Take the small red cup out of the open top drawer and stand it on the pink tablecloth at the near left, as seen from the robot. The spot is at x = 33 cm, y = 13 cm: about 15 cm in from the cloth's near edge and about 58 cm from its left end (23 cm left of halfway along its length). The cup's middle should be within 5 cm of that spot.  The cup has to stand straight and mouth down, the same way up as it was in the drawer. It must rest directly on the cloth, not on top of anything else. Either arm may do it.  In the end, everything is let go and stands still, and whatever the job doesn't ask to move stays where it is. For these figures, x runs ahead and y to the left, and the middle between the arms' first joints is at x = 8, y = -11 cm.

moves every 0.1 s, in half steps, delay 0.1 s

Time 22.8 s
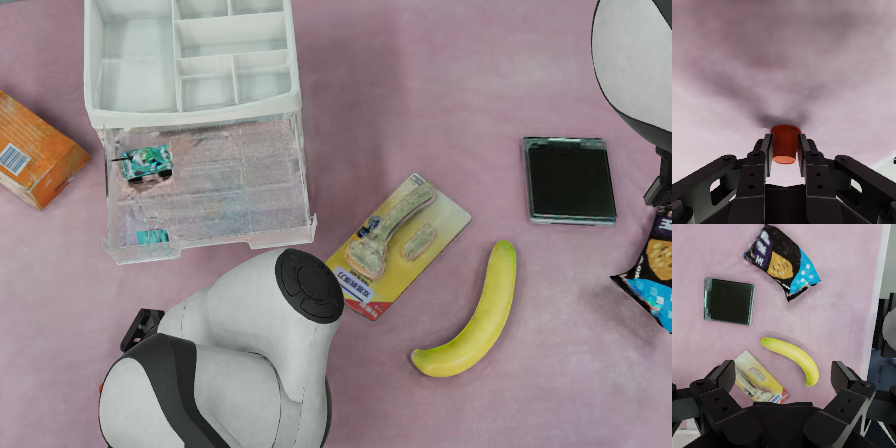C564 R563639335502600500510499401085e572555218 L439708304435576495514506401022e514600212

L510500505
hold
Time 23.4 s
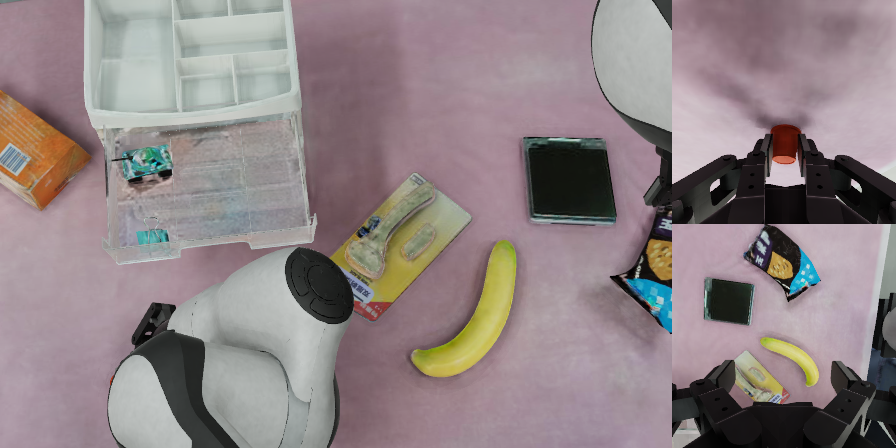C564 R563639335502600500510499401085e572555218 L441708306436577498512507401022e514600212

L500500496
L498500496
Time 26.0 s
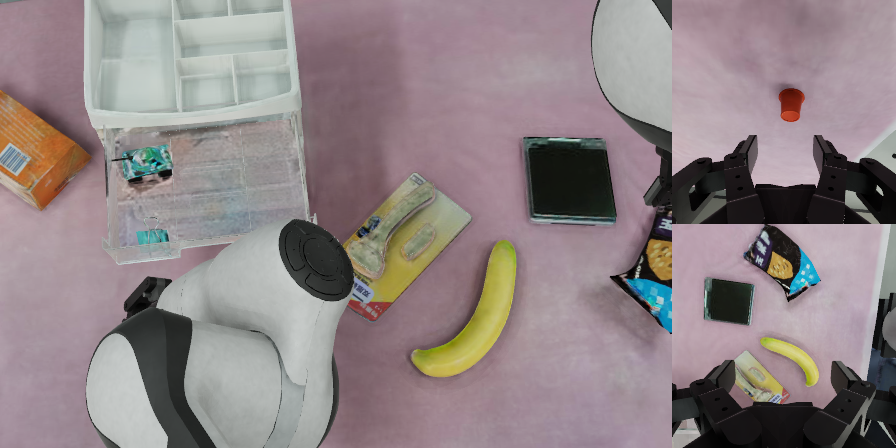C564 R563639335502600500510499401085e572555218 L442695307437578499512508401050e508595204

L494486498
L494488500
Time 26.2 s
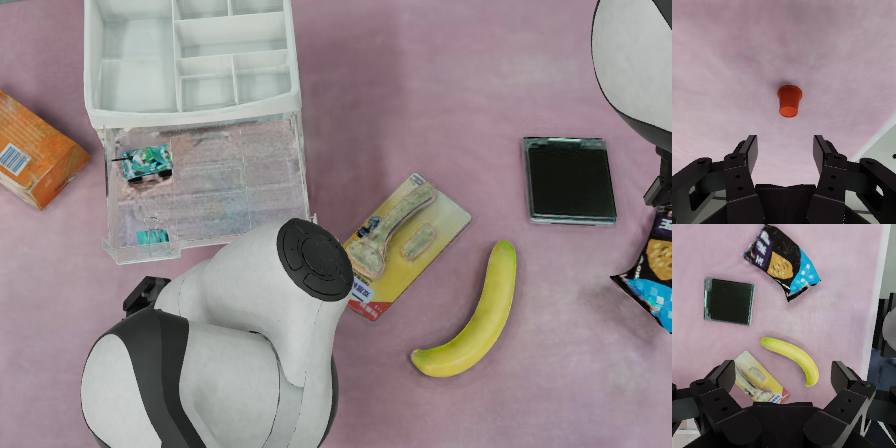C564 R563639335502600500510499401085e572555218 L442694306438578499512508401050e507595202

L496488502
L498488504
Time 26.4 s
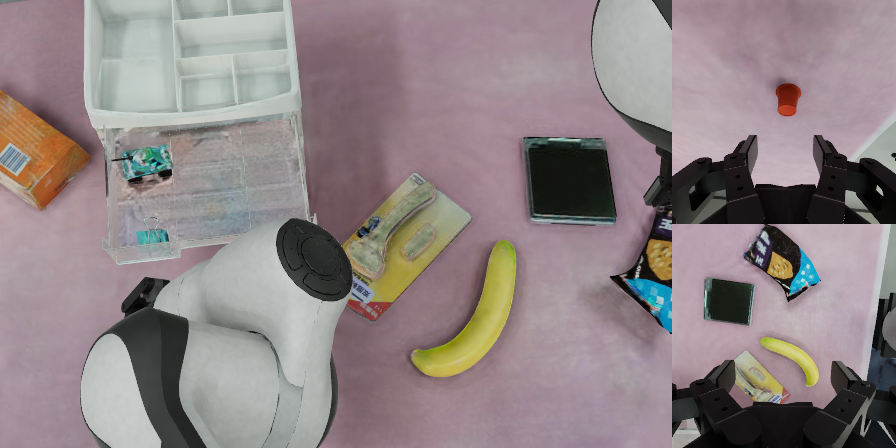C564 R563639335502600500510499401085e572555218 L442694306437578498512508401050e507595202

L500490506
L502492506
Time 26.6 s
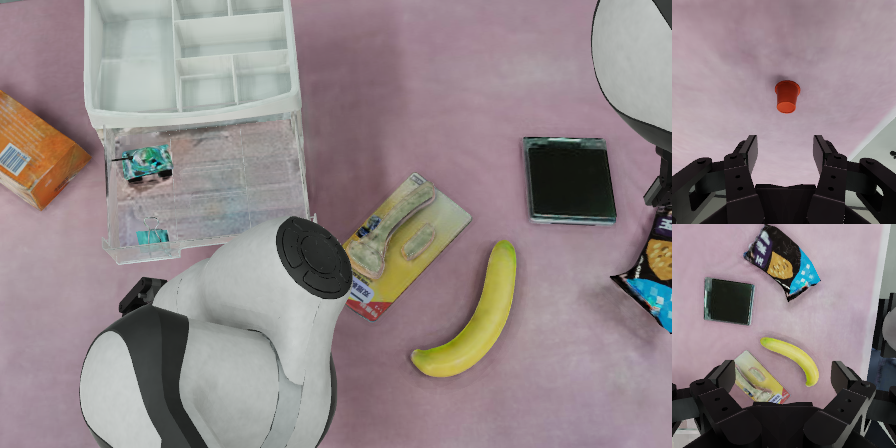C564 R563639335502600500510499401085e572555218 L441694306437577498512507401050e507595202

L502494506
L504494504
L504494504
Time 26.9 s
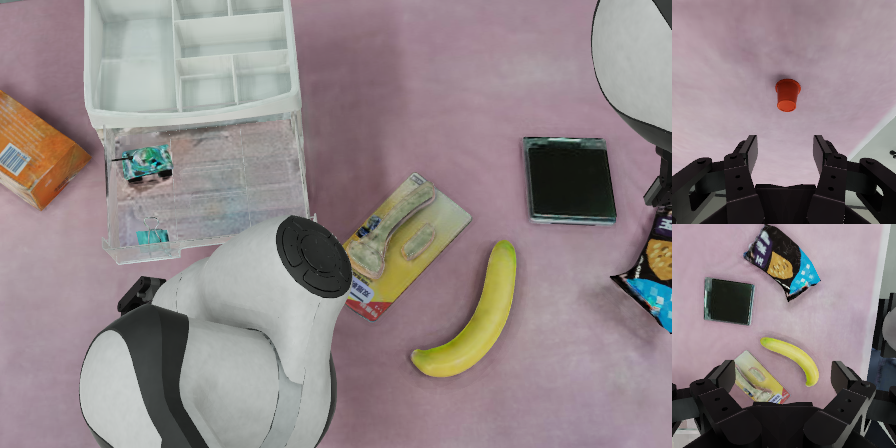C564 R563639335502600500510499401085e572555218 L441693306436577498513507401050e507595202

L504496504
L504496504
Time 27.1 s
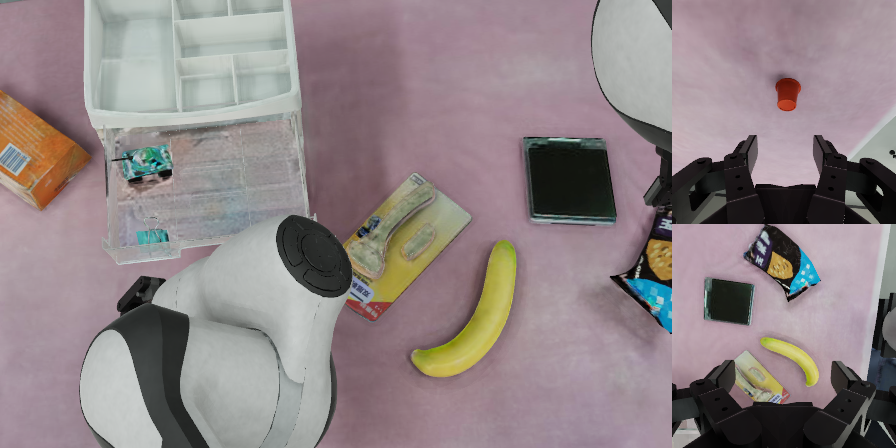C564 R563639335502600500510499401085e572555218 L441693306436577498513507401050e507596202

L504496504
L504496504
L504496504
L504498504
L504498502
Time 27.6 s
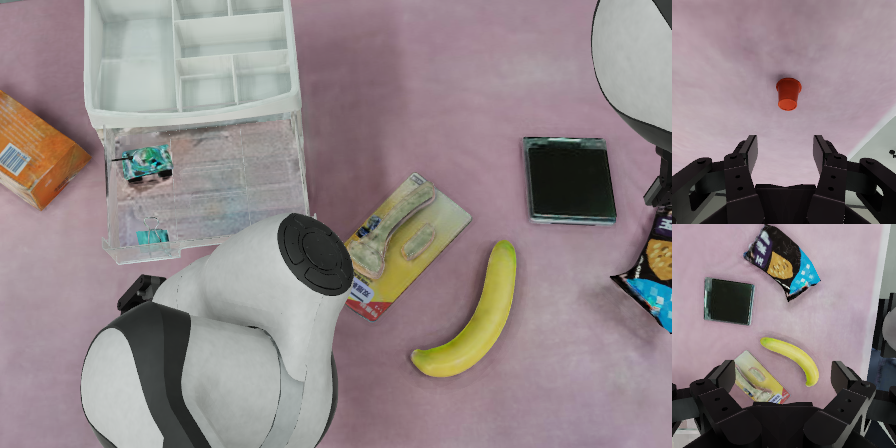C564 R563639335502600500510499401085e572555218 L441693306436577498513507401050e507596202

L502500502
hold
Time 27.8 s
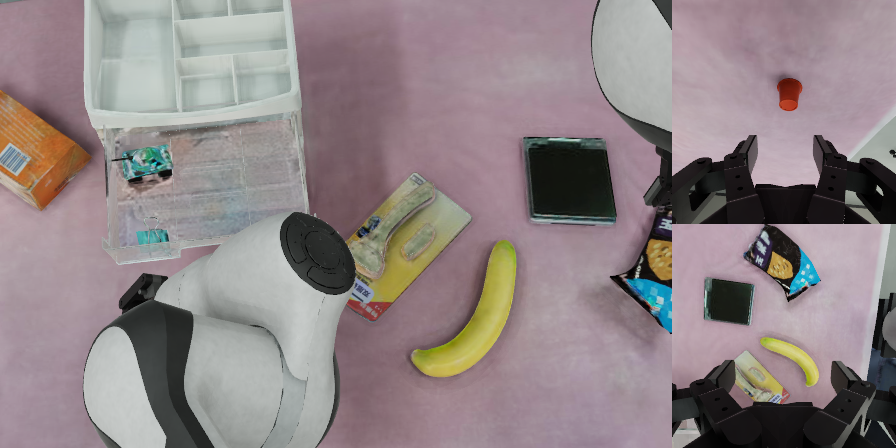C564 R563639335502600500510499401085e572555218 L441693306436577498513508401050e507596202

hold
hold
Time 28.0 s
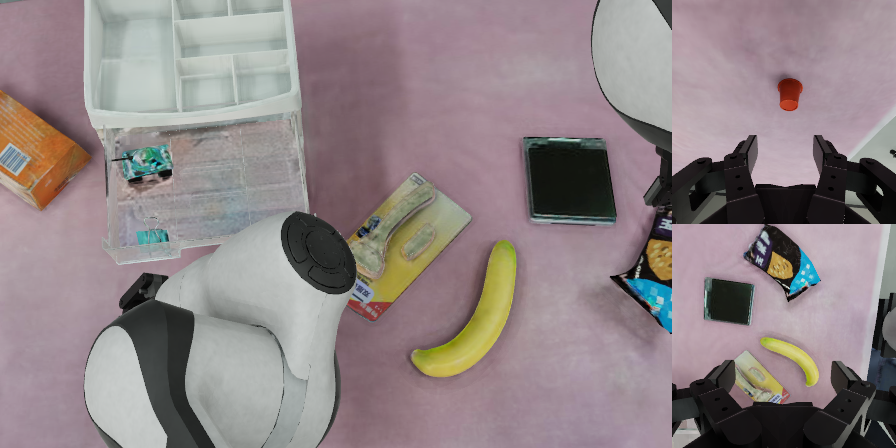C564 R563639335502600500510499401085e572555218 L441693306436577498513508401050e507596202

hold
hold
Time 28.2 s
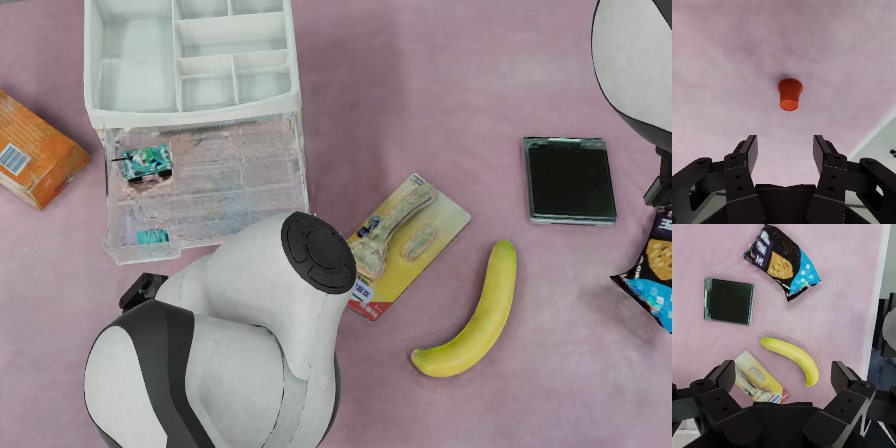C564 R563639335502600500510499401085e572555218 L441693306436577498513508401050e507596202

hold
hold
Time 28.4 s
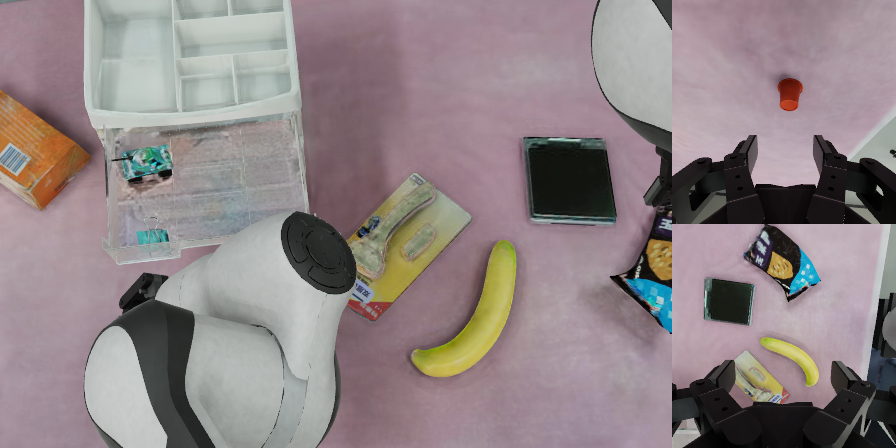C564 R563639335502600500510499401085e572555218 L441693306436577498513508401050e507596202

hold
hold
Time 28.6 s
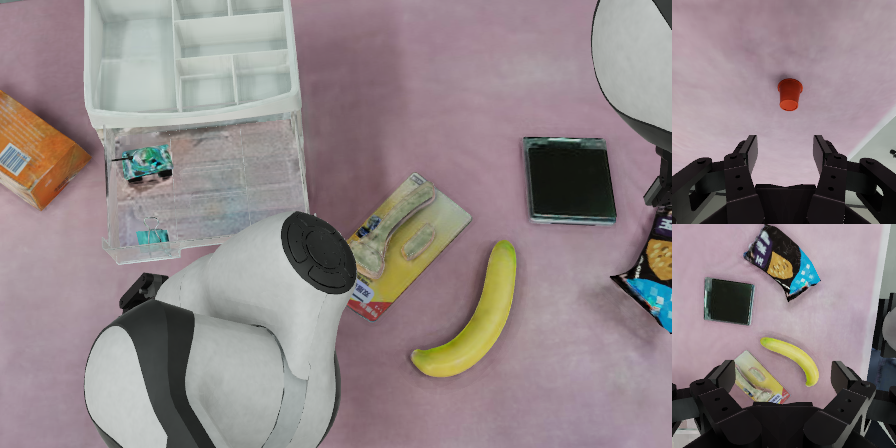C564 R563639335502600500510499401085e572555218 L442693306436577498513508401050e507596202

hold
hold
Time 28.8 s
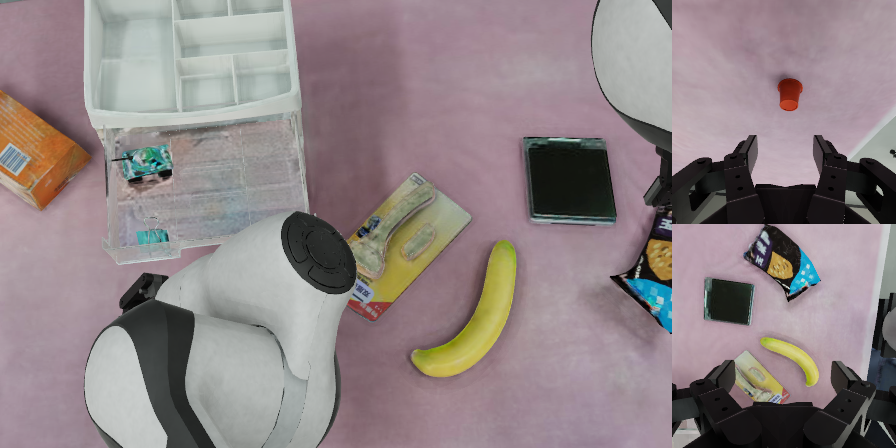C564 R563639335502600500510499401085e572555218 L442693306436577498513508401050e507596202

hold
hold
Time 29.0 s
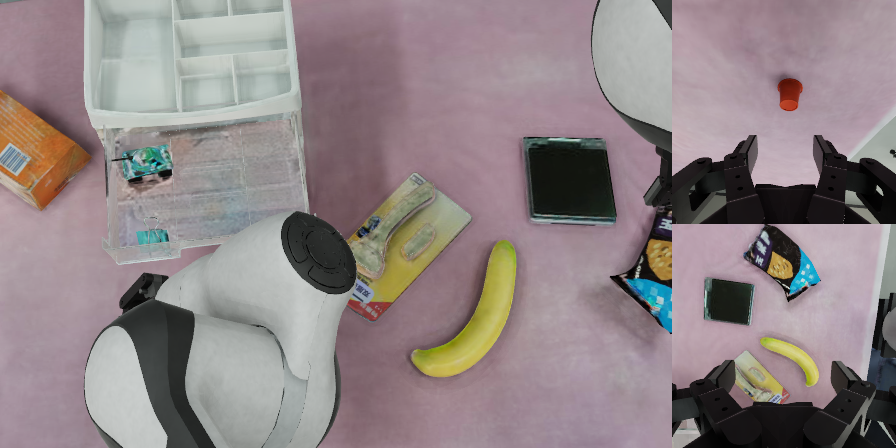C564 R563639335502600500510499401085e572555218 L442693306436577498513508401050e507596202

done
